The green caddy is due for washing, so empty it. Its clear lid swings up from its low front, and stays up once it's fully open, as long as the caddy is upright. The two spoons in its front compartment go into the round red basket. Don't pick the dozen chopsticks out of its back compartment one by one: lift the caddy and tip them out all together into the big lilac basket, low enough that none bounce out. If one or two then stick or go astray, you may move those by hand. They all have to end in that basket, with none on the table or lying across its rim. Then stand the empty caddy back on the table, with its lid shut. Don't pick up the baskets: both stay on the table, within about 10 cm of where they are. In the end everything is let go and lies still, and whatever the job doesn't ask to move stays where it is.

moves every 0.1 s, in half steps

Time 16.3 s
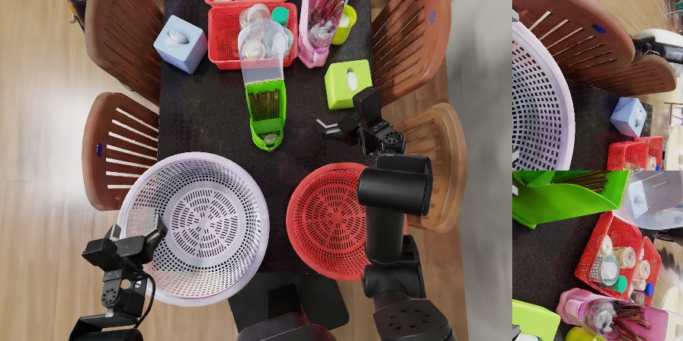C583 R541674313458561567584498554107e570667202 L415673243484559579598499521107e440667130

R485510488507486496490
R467520475517472492490
R453540457522458487477
R444550446527450484482e567480424
R441558441527448482473e582470441
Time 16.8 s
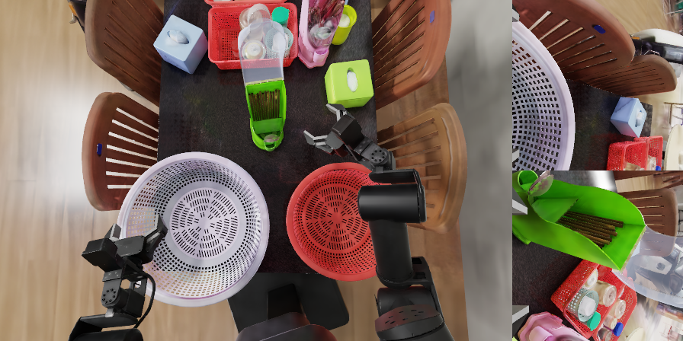C583 R530679306442551563561477576080e578666190 L415673243484559579598499521107e440667130

R443560440528446480482
R441556441527446482474
R442554444527448482482
R454546455522458485480
R465536466516468488489
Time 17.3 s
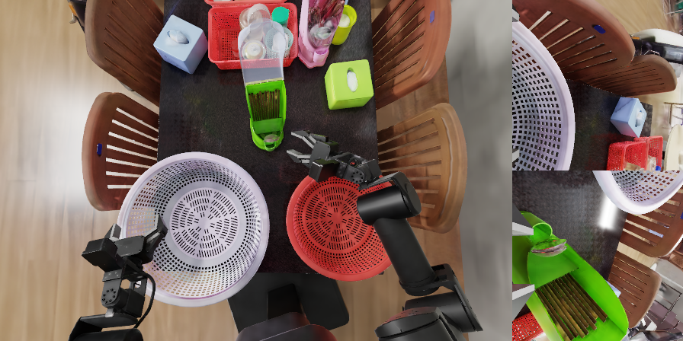C583 R516690293425548545519450585046e590660188 L415673243484559579598499521107e440667130

R482518483508484494494
R495506497
hold
hold
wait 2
R481510518503492497495
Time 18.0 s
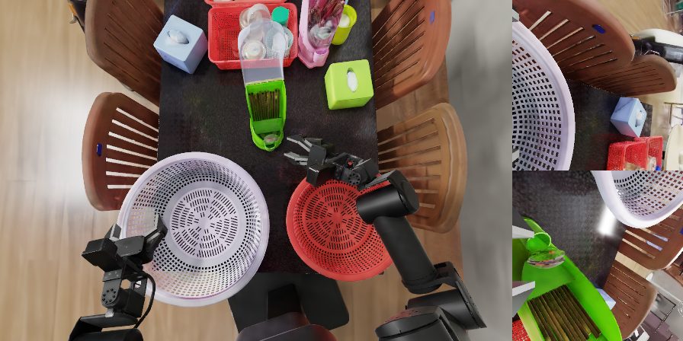C583 R514692292423548542514448584042e591659190 L415673243484559579598499521107e440667130

R462520534508484494495
R451526539505488495500
R445532535503494497500
R450526526
R460520519
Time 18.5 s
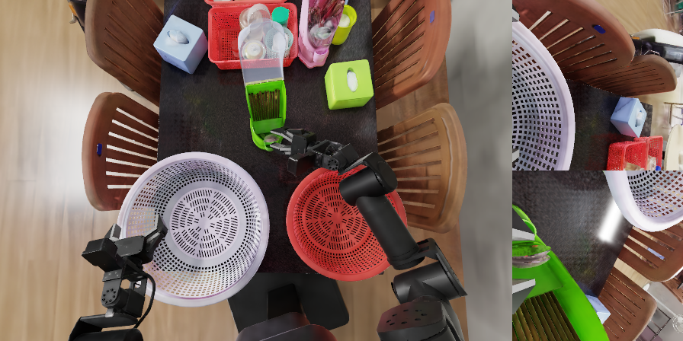C583 R503699300422549539506445583038e586662202 L415673243484559579598499521107e440667130

R479510511499500502462
R491502504499500502462
R498498501500500500475
R498498499500500500487
R498498499500500500487
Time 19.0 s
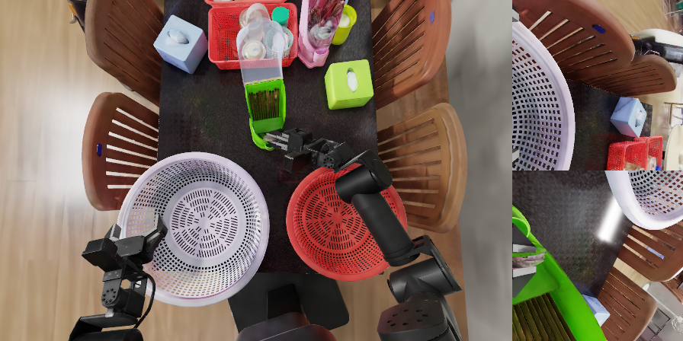C583 R501700300422549539506445583014e584663204 L415673243484559579598499521107e440667130

R498500499500500500487
hold
hold
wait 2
R500468500
R501434498
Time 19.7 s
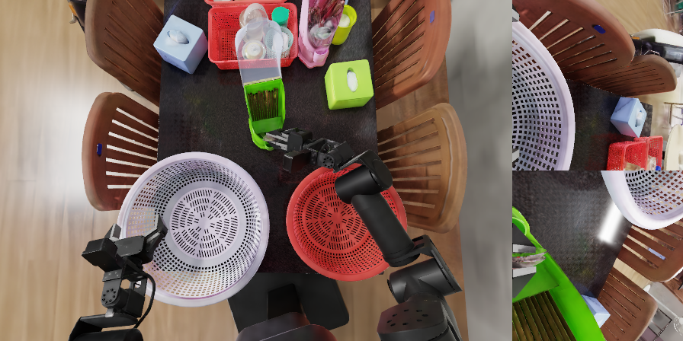C583 R500697300422550538506446584014e584663204 L415673243484559579598499521107e440667130

R500390500
R501368502
R503358503
R501356504
R505370497502498499490
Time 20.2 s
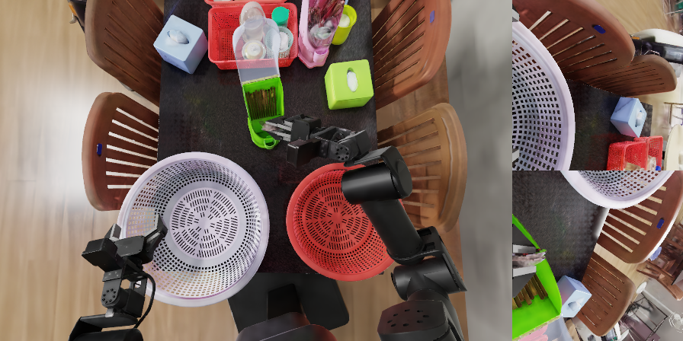C583 R501665300422551537505446584013e587661207 L415673243484559579598499521107e440667130

R511388488503496497490
R536432456501490482490
R558470426500484469490
R576494406498480460490
R582504397495478455490
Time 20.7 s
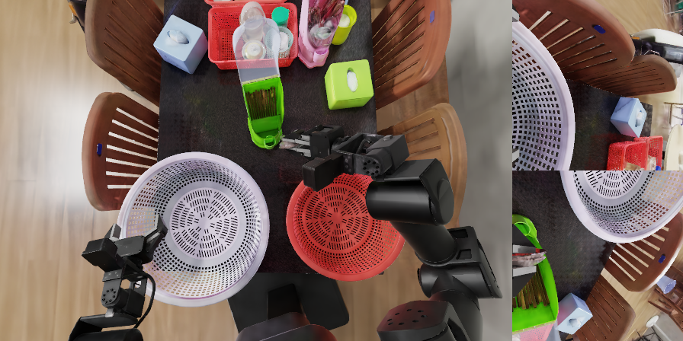C583 R513654283432569526481449584013e599652208 L415673243484559579598499521107e440667130

R585508394496476453490
R586510392496476451490
R586520392497476450490
R583530393495474449490
R580546397493474449490e562412454
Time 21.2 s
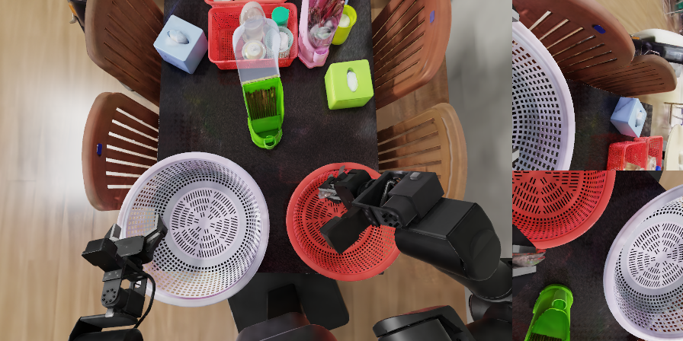C583 R535659255465593511444470577013e615637197 L415673243484559579598499521107e440667130

R577554402493474447490e559402462
R563550417493478455490
R544540433493482469490
R522522464496490484490e516460496
R507506487497498495490e512472509
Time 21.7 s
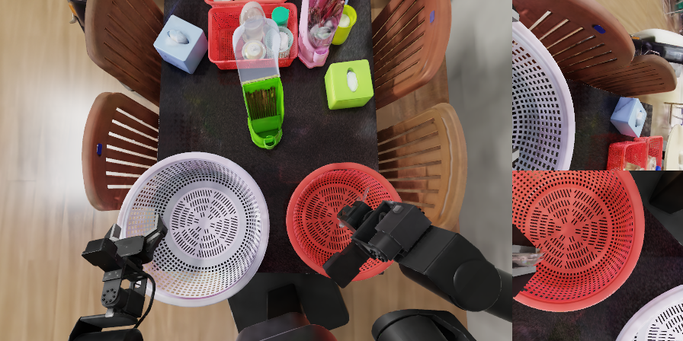C583 R546668241491599505428490569013e623623191 L415673243484559579598499521107e440667130

R502500499
hold
hold
hold
R502528494499498498490
R506556491498496493490
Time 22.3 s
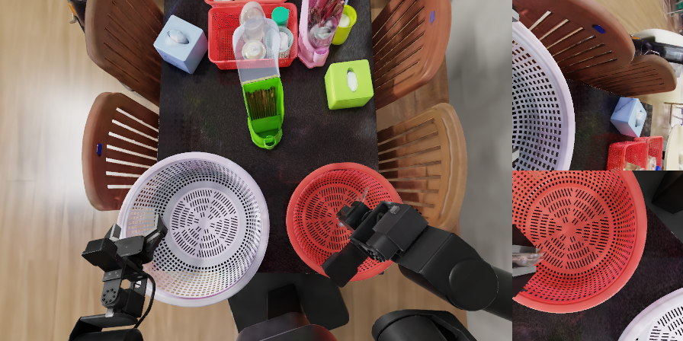C583 R546671240492600505427491568013e624620193 L415673243484559579598499521107e440667130

R512588485494496490490
R511604480495494488490
R513610474495494488504e503482550
R512608476495494488500
R503600472496496491500
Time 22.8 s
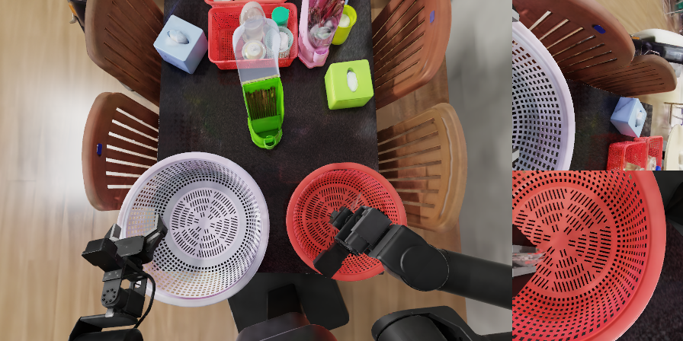C583 R549696236501600503424498565013e624618201 L415673243484559579598499521107e440667130

R491592471497496495500
R478582465
R472576466
R472566466
R477560469
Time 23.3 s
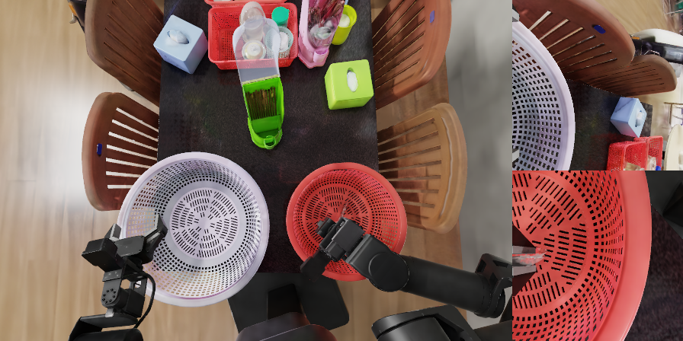C583 R543715229502600503423500564011e617633197 L415673243484559579598499521107e440667130

R484554475
R487550480
R489546487
R489542487
R496524493501500498528
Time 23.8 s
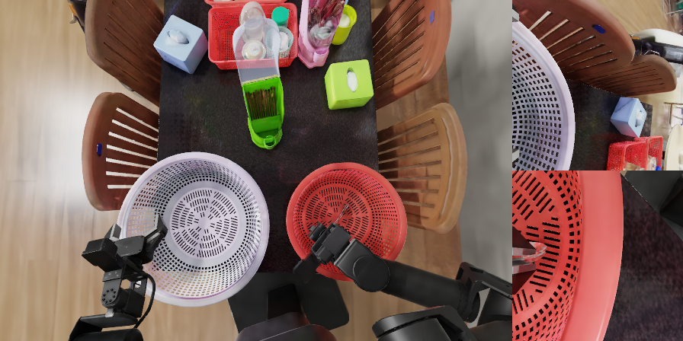C583 R540726225502600502423500564013e613640192 L415673243484559579598499521107e440667130

R499508498501500498528
R499502502500500500520
R500502500500500500505
hold
hold
